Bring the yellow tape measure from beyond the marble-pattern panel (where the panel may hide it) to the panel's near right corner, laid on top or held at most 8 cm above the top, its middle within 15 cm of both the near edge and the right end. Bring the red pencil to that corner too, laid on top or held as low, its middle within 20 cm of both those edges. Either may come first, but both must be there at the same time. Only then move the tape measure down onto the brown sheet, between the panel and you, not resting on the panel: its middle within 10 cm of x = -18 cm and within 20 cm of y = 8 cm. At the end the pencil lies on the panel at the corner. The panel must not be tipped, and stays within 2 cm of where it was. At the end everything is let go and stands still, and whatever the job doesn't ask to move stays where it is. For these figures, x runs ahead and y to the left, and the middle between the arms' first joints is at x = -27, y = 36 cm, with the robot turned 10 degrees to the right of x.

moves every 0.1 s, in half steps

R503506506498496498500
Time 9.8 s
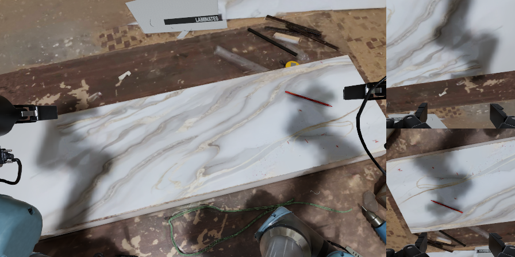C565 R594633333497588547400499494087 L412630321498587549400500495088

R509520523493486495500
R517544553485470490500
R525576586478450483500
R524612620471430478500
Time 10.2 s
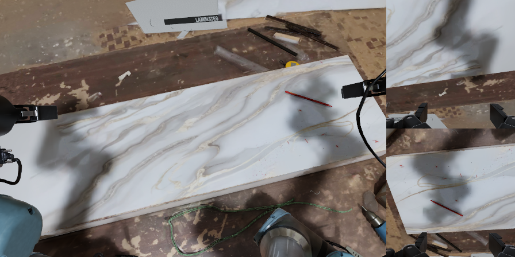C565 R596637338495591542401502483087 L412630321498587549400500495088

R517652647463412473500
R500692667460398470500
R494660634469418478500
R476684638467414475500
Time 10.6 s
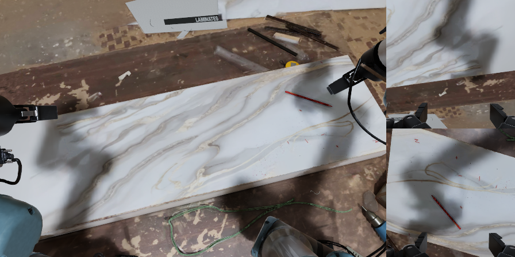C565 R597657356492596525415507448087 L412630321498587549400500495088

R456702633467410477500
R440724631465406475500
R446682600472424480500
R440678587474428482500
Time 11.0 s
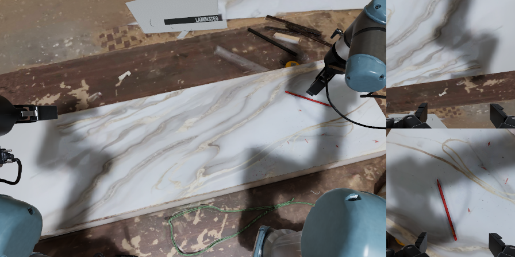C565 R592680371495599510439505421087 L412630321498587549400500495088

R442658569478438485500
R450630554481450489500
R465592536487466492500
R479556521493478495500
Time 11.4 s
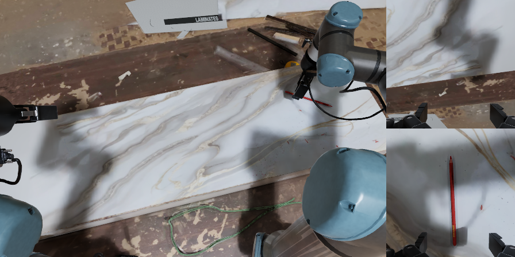C565 R586697377499600501458500409087 L412630321498587549400500495088

R488530513496488497500
R495514507498494498500
R497506506
R499502504
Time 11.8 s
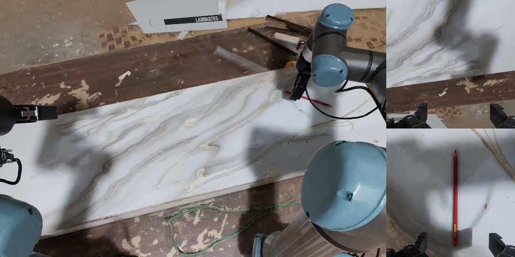C565 R585699378500600499461500408087 L412630321498587549400500495088

hold
hold
hold
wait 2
R506502497500500500460
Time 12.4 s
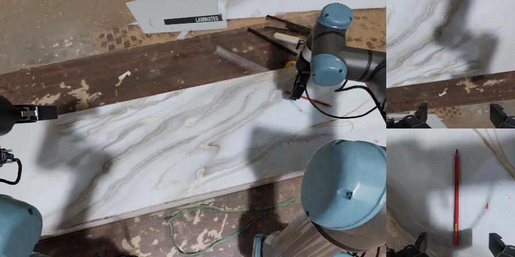C565 R585699379500600500462500408087 L412630321498587549400500495088

R513506494500500500460
R519510490500500500460
R524512487
R526512487500500502460
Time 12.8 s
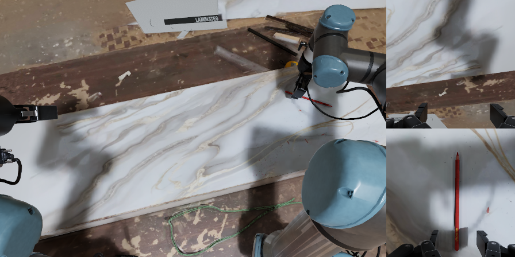C565 R586700378500600500462500408052 L412630321498587549400500495088

R526512487500500500467
R524512487500500500477
R522510489500500500477
R520510488500500500488
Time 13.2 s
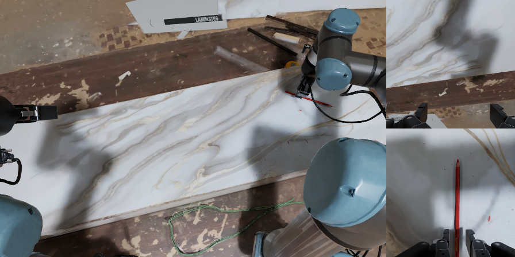C565 R589702377500600500462500408026 L412630321498587549400500495088

R519508490
R517508490
R515508492
R513506492
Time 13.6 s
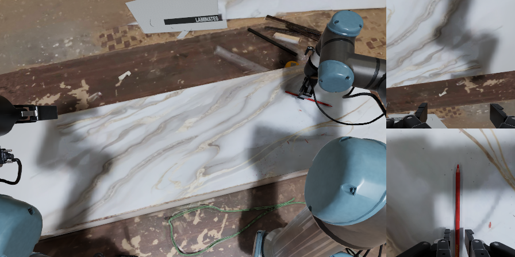C565 R591703376500600500462500408024 L412630321498587549400500495088

R513506494
R511506493
R511504493
R509504493
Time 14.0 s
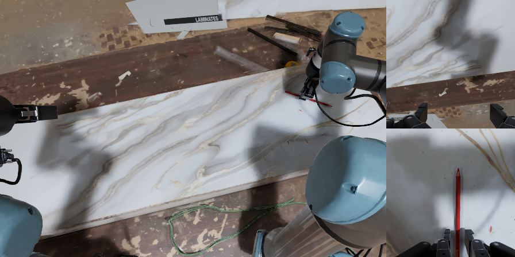C565 R593703375500600500462500408024 L412630321498587549400500495088

R509504493
R507504495
R507504495
R505502495
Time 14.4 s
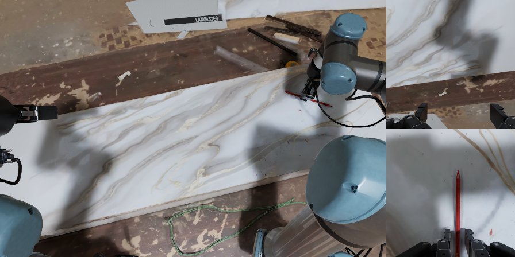C565 R594704375500600500462500408024 L412630321498587549400500495088

R504504497
R503506496
R503506496
R500508498
R500510498
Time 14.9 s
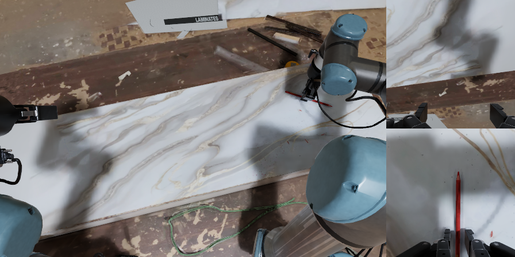C565 R594704375500600500462500408024 L412630321498587549400500495088

R500510498
R500510498
R501508496
R501506496
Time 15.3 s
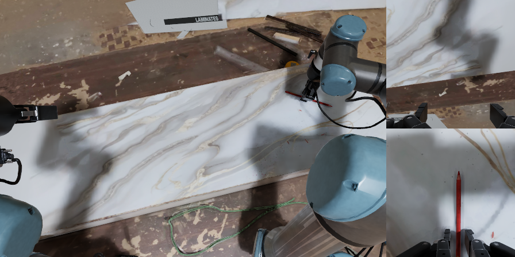C565 R594705375500600500462500408024 L412630321498587549400500495088

R501504496
R500502498
hold
hold
hold
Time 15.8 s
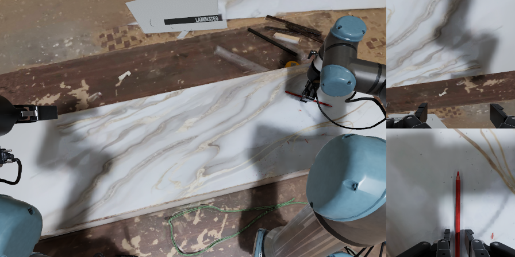C565 R594705375500600500462500408024 L412630321498587549400500495088

R500500500500500500475
R500500500500500500475
R500500500500500500475
hold
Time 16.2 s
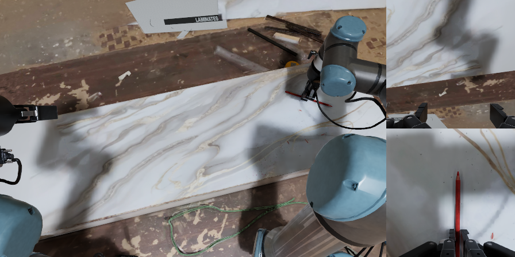C565 R594705375500600500462500408008 L412630321498587549400500495088

R500500500500500500488
R500500500500500500494
R500490500500500500494
R500480500500500500494
R517460490
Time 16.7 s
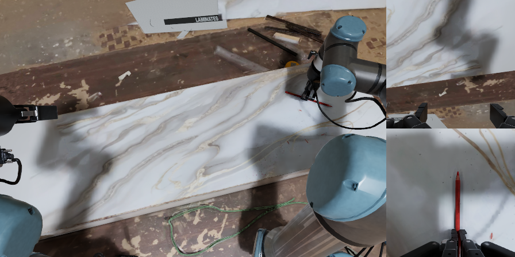C565 R594705374500600499462499408005 L412630321498587549400500495088

R535440482
R535446482
R528460488
R517474492
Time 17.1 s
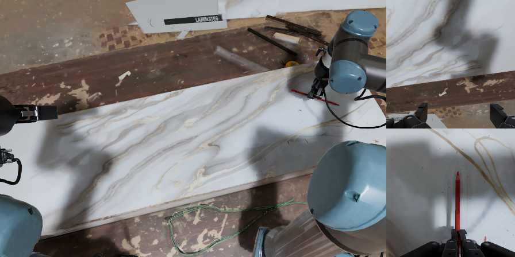C565 R598699372500600499462499408005 L412630321498587549400500495088

R508484497
R504490501
R502492500
R502494502
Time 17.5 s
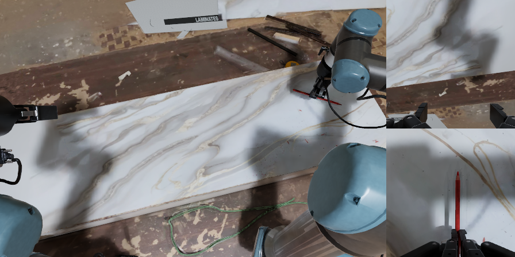C565 R599698372500600499462499408005 L412630321498587549400500495088

hold
hold
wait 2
R506504497500508500494
R526506487500524500494
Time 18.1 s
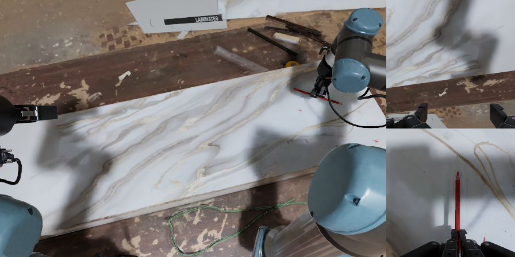C565 R599697372500600500462500408005 L412630321498587549400500495088

R552512475500548500494
R580516460500572500494
R602520447500594500494
R613524436500606500494
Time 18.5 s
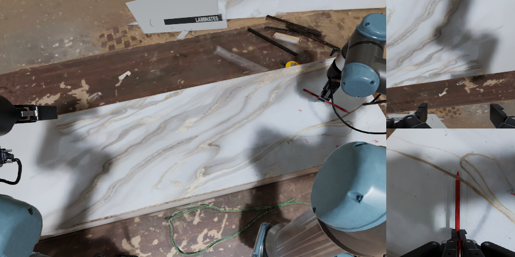C565 R607699368500600500438500421005 L412630321498587549400500495088

R614524432500608500494
R601522435500600500494
R578518446500580500494
R551512462500554500494
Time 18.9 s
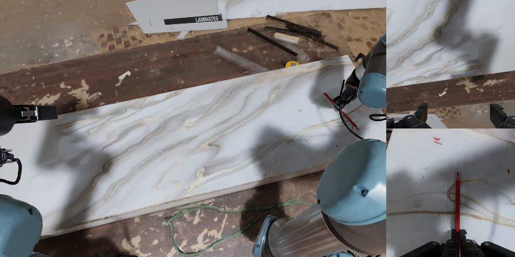C565 R619701362500600500414500450005 L412630321498587549400500495088

R529508476500532500494
R514506486500516500494
R507504493500508500494
R503504496
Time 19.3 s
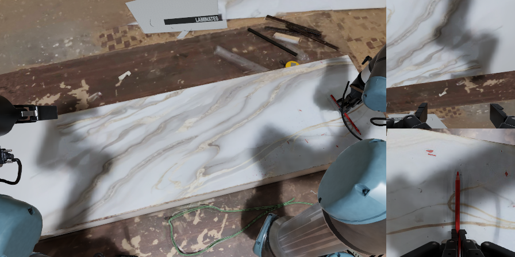C565 R622702359500600500408500461005 L412630321498587549400500495088

R500504498
hold
hold
R500504498
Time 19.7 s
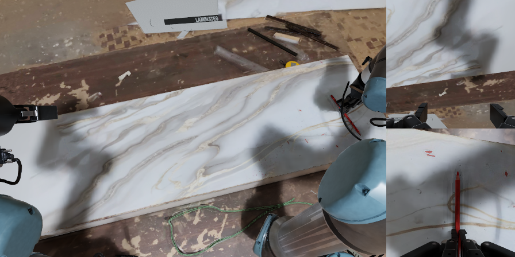C565 R623702359500600500407500462005 L412630321498587549400500495088

R500504500
R500506500
R500508500
R500508500
R500508500
R500508500
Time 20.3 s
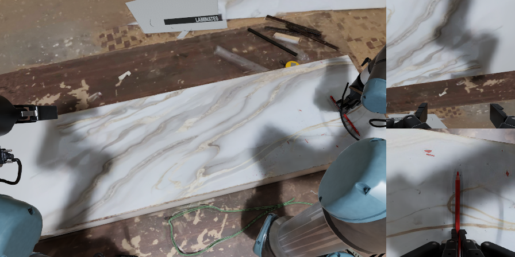C565 R623703359500600500407500462005 L412630321498587549400500495088

R500508500
R500508500
R500510500
R500508500
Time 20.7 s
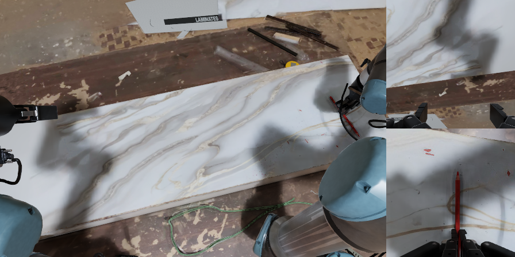C565 R623704359500600500407500462005 L412630321498587549400500495088

R500506500
R500504500
hold
hold
hold
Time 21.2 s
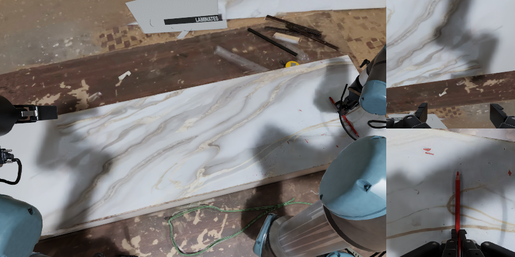C565 R623705359500600500407500462005 L412630321498587549400500495088

R500500500500500500540
R500500500500500500540
R500500500500500500540
R500500500500500500540
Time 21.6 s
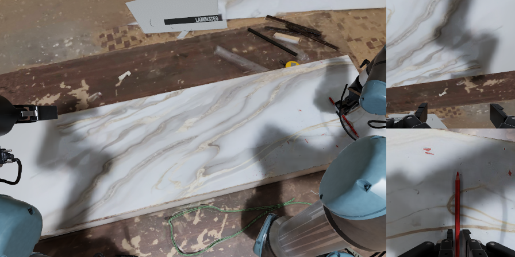C565 R623705359500600500407500462024 L412630321498587549400500495088

R500486500500500500540
R500472500500500500540
R489452519500500500540
R479434538500500500540
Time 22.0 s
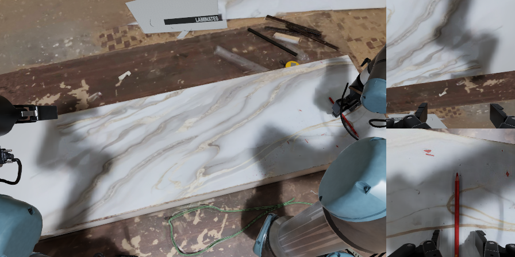C565 R622703359500600500407500462061 L412630321498587549400500495088

R479444538500500500533
R482458530500500500519
R489474519500500500505
R495486509
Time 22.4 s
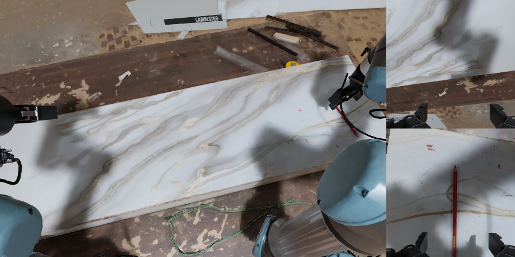C565 R620697363500600499408500462087 L412630321498587549400500495088

R497492506
R500496502
hold
hold
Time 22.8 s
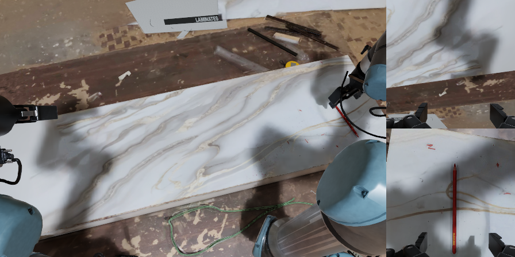C565 R620696364500600500407500462087 L412630321498587549400500495088

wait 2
R501500506
R501496524
R501490553498504500500
R500482589496506501500
R498476623494508501500
R490476652492510501500
